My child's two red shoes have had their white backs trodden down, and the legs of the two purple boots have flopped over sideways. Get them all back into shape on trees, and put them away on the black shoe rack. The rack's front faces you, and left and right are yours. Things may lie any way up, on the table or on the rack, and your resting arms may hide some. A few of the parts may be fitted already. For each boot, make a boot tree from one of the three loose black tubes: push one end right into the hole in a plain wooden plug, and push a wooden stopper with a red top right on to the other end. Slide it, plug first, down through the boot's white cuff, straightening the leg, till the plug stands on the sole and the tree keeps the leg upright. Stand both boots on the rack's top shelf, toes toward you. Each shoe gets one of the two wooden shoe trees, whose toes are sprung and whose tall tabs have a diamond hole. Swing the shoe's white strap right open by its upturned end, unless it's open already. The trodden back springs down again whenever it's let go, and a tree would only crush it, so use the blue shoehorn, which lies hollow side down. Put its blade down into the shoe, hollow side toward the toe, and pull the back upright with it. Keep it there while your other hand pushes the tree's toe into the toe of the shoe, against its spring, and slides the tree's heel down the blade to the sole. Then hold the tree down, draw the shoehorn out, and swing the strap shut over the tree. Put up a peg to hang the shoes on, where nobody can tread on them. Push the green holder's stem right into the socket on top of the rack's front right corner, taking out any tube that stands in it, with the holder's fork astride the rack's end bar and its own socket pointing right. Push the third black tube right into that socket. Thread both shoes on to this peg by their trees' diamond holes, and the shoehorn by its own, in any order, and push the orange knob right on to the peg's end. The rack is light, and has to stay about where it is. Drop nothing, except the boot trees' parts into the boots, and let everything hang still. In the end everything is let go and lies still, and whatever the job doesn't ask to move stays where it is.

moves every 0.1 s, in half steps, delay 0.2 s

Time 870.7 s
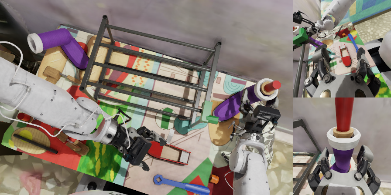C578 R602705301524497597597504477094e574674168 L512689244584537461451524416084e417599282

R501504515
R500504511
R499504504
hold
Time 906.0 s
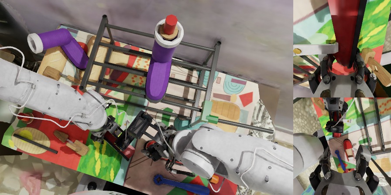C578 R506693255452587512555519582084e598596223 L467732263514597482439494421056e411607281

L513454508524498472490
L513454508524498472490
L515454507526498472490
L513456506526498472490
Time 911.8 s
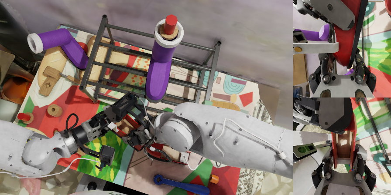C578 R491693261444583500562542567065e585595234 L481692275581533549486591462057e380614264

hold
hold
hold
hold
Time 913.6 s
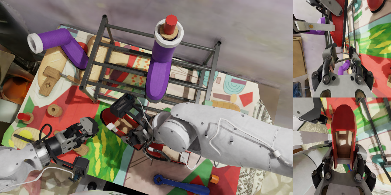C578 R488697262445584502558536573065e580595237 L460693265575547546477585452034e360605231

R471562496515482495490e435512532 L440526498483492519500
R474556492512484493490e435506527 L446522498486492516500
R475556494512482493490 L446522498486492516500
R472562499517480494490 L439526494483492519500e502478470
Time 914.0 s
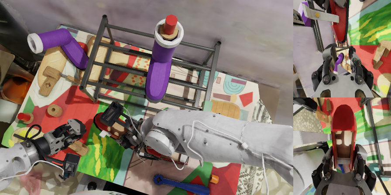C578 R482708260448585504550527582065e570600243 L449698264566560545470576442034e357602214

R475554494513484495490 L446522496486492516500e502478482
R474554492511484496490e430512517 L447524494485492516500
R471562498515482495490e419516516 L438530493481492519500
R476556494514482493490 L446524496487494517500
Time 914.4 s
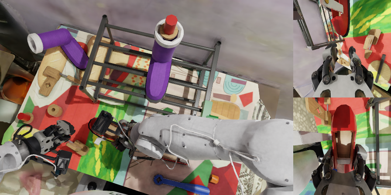C578 R477719261449586507540516590065e559605246 L437703262556573540465564432034e357599208

R479556495512484493490 L446526496487494517500
R476560498515484495490 L439530494481492519500
R480552497511486496490 L444526497485492516500
R489540493503492497490 L446526498487492517500e499492515
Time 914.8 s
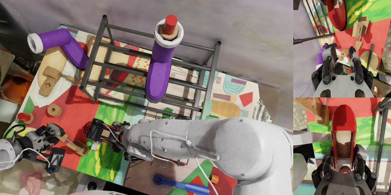C578 R472729261452587510530506595065e549609248 L427708261545583534461552424034e357598206

R497536499 L438532493482492521500e500494523
R499530498 L449528493485496516500
R501516497 L450530497486494516500
R501504497 L442536493481492519500
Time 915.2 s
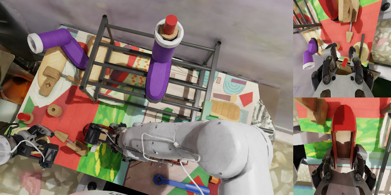C578 R470737261453588511526502597065e543615248 L414715259531592524459536416034e357597209

L452530496485494518500
L453528498487494517500
L451532494485494516500
L454530495486494516500
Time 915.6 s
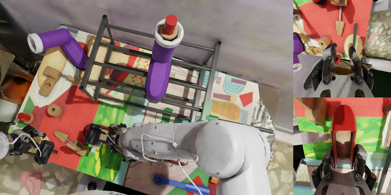C578 R470738261453588511526502597065e543616248 L404721257518597514460520411034e357598213

L474518499493498509500
L480514499494498506500
L478516497492496507500
Re489494500 L476516498493498509500
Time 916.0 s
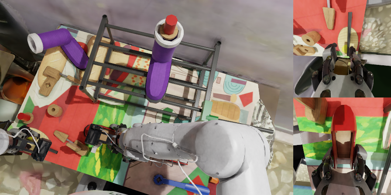C578 R470738260453588511526502597065e543616248 L397726256510599507461511408034e357600218

Re489494500 L482512498495498508500
L487510498496498506500
L489508500495498504500
L487508500
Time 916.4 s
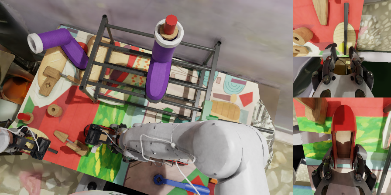C578 R470738260453588511526502597065e542615248 L393728255505600503463505407034e357601221

L487506500497500503500
L489508498496498506500
L493506498
hold
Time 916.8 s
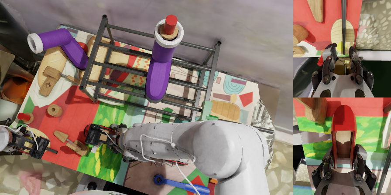C578 R470738260453588511526502597065e542615248 L390730255501600500464500407034e357602223

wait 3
R498504501
R498506501503500501490
R500508500
R501510497
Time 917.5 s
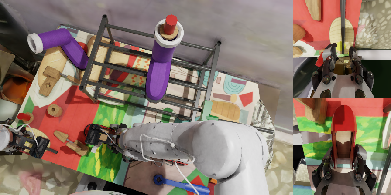C578 R470738261453588511526502597065e541615248 L390730255501600500464500407034e358602224

R499510498
R498508501
R499506498
R500500500
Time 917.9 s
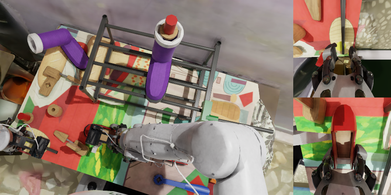C578 R470739261453587512526501597065e541616248 L390730255501600500464500407034e358602224

hold
R500498500
hold
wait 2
R500500500500500500518
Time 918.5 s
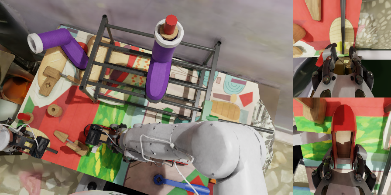C578 R470739261453587511526501597065e541616248 L390730255501600500464500407034e358602224

R500500500500500500518
R500500500500500500516
hold
hold
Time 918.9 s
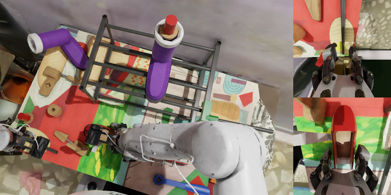C578 R470739261453587511526501597081e541616248 L390730255501600500464500407034e358602225

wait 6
L498518501
L498532501
L497532497
L496528495
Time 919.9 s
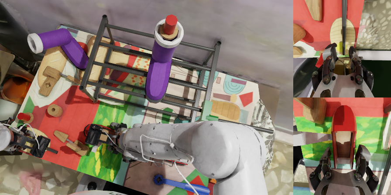C578 R470739261453587511526501597082e541616248 L390733256501600500464501407034e358603227

L498522494
L498518494
L499514496
L497514497
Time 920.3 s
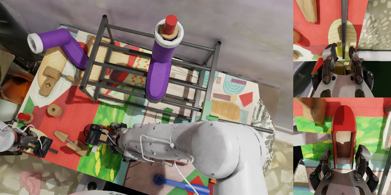C578 R470739261453587511526501597082e541616248 L390737255501600500464500407034e360605233

L499514496
L499514496
L499512498
L497506499
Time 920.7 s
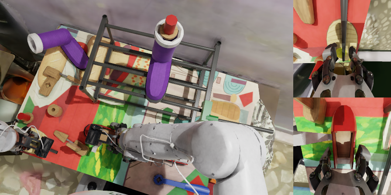C578 R470739261453587511526501597082e541616248 L390741255501600500464500407034e361606236

hold
hold
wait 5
L499500496500500500466
L499500496500500500466
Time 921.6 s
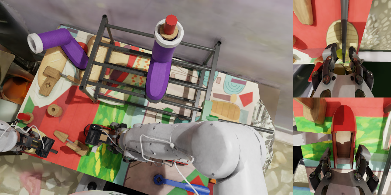C578 R470739261453587511526501597082e541616248 L390741255501600500464500407034e361607237

L497500497498500501478
L499500498500500500490
L500500500500500500490
L500500500500500500490
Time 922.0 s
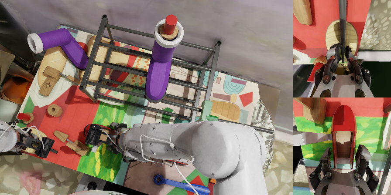C578 R470739261453587511526501597082e541616248 L390741255501600500464500407010e361607237

hold
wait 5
R516470496 L503476503501498497490
R531440493 L504450505504496494490
R520422501506492504500 L511454513509488484490
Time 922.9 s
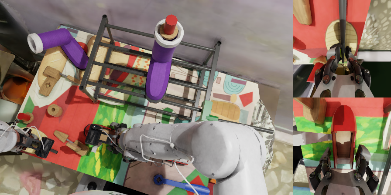C578 R470738260453587511525501597082e542615248 L390740255501600499464500407010e361606235

R499422504510484509500 L516468515512482479490
R491438503507484508500 L509478514509486484490
R486438507509480507500 L511480513510486481490
R477430508512474510500e519460493 L515480518513482476490
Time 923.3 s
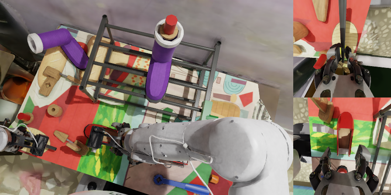C578 R473724259449585510517499598082e547603248 L392733256512599505473509404010e357602223

R480446509510482509500e521474494 L507484512508486482490
R482452509510480509500 L506484511508484482490
R477444506513472512500 L512478517513480476490
R476440511516470514500 L512476517514478474490
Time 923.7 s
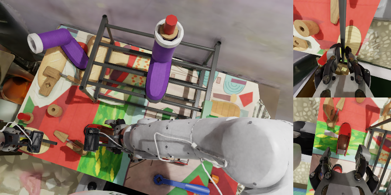C578 R469713260442581507501492600082e550596247 L395729259526595515486519403010e357600217

R478446510517470513500 L510478516513476472490e500490483
R480452509516468514500e519490495 L510478516511476473490e501492491
R481456511516468514500e522498496 L509480512512478474490
R479458514516472514500 L512478515512478474490
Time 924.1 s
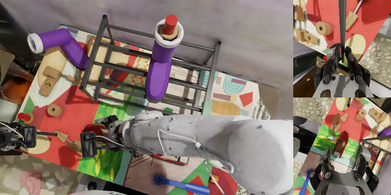C578 R465703261434575501478480596082e551591246 L399724263542586530507529405010e357599212

R479460507514470514500 L512480515511478473490
R481458511516468514500 L511480519513478472490
R481460511516468514500 L511482517511478473490
R486476507509482507500e509506501 L512482517511480473490
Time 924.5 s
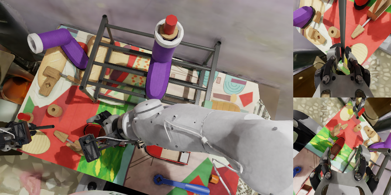C578 R461695263427568492461468586082e553590245 L402719267552573545529534411010e357599211

R494490506e513510502 L515482518513480472490
R496496501 L513484519513480472490
L515486518511480473490e502522542
L514486521511480473490e503524550
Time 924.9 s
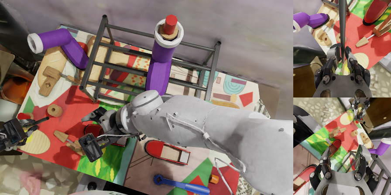C578 R459692264426566489455463581082e553591245 L405715271558556560550534420010e357603214

L517488517511482473490
L516488520511480473490
L518486526513480472490
L515482529514478469490
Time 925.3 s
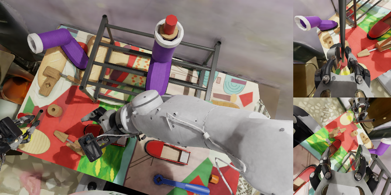C578 R459691264426566489455463581082e554591245 L408712275557539572567528431010e357610216

L513482529514478469490
L514484527513478470490
L514484527513478470490
L513484525511478473490
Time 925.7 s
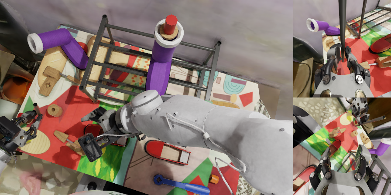C578 R459691264426566489455463581082e554591245 L411709280552520583582517445010e359621205

L510488522511482477490
Re509506501 L508490516508486482490
Re509506501 L503496509505492490490
L504502505504496492490
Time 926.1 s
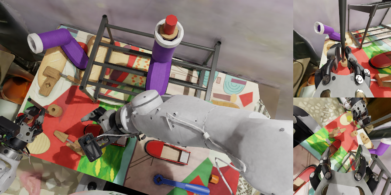C578 R459691264426566489455463581082e554591245 L413706284543506590590506457010e363631198

L502508506504494492490
L505512507504494492490
L505512507504494492490
L505508507502494493490
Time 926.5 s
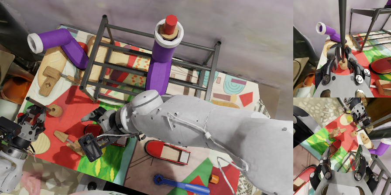C578 R459691264426566489455463581082e554591245 L414707285540501592592502460010e366636196

L503504503
hold
hold
hold
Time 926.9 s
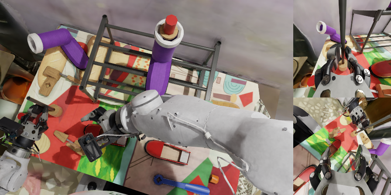C578 R459691264426566489455463581082e555591245 L414708286538500593593500462010e368639195

hold
L500506500
L498510501502500499490
L500512500
L501512502
L501510502
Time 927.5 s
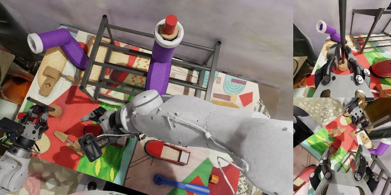C578 R459691264426566489455463581082e555592245 L414710286537499593593500463010e369641195

L500508500
L502508499
L502510499
L500512500
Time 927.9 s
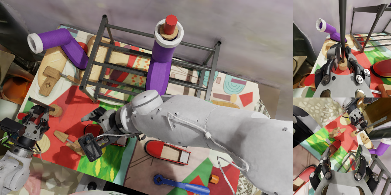C578 R459691264426566489455463581082e555592245 L414712286537499593593500463010e370642195

L500510500
L500510500
L502512499
L502510499
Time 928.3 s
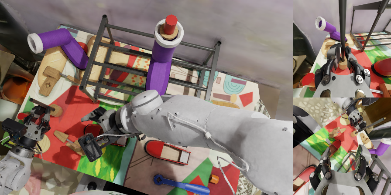C578 R459691264426566489455463581082e555592245 L414714286537499593593500463010e371644195

L503510501
L501512502
L500512500
L499516498
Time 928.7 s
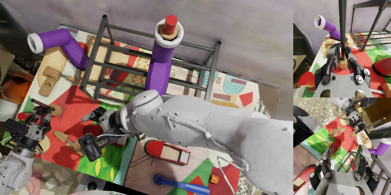C578 R459691264426566489455463581082e555592245 L414716287537498593593500463010e372646196

L501516497
L499516498
L499514498
L499516498
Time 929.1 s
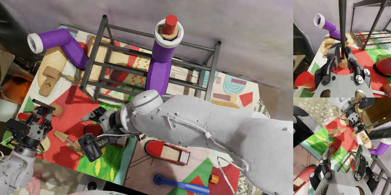C578 R459691264426566489455463581082e555592245 L414718287537498593593500463010e374648196

L499516496
L499516496
L499518498497500503490
L500500500500500500490
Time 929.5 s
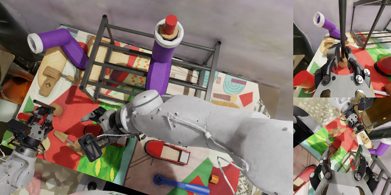C578 R459691264426566489455463581082e555592245 L414719287538497593593500462010e375650196

L500500500
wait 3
L500502500500500500518
L500502500500500500518
L500500500500500500514
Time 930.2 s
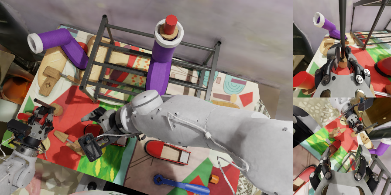C578 R459691264426566489455463581082e555592245 L414720287538497593593500462012e375650196

hold
hold
hold
hold
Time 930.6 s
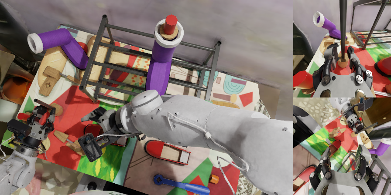C578 R459691264426566489455463581082e555592245 L414720287537497593593500462026e375650196

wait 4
L488502472
L478502444
L481508454
L476488456491504505521
L466464446486510507521
L451462445477512513513
